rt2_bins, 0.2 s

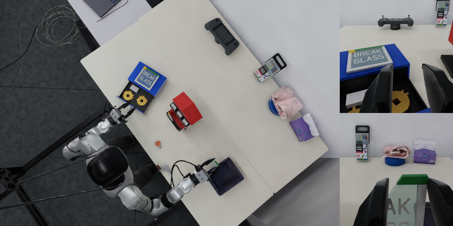R 374 -251 206, 100 0 0, 0 -100 0, 33. L 226 202 141, 100 1 -2, 1 -100 0, 27. Camera 229 -99 1504, 9 12 -99, 80 -60 0

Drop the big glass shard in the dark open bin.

0 133 106 124 129 136 129 192 128 128 128 128 128 128 169
